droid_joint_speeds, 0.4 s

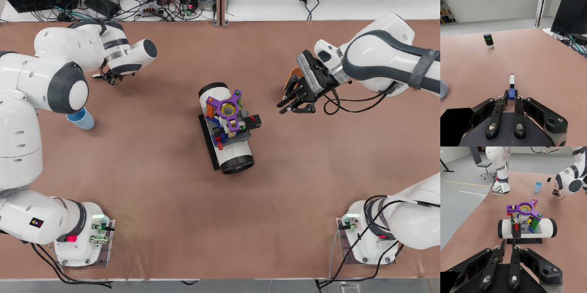R joints 35 -24 -4 -146 47 125 -101, 311 -180 320, -18 62 -77, 96 28 0, 17. L joints -23 44 8 -100 54 122 -136, 634 529 35, 11 76 -64, 99 -15 -1, 15. Camera -87 14 1038, 35 0 -94, -1 -100 0

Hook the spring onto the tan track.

[0.00, 0.00, 0.00, 0.00, 0.00, 0.00, 0.00, 0.80, 0.01, -0.58, -0.04, -0.21, -0.30, -0.10, 0.65, 1.00]
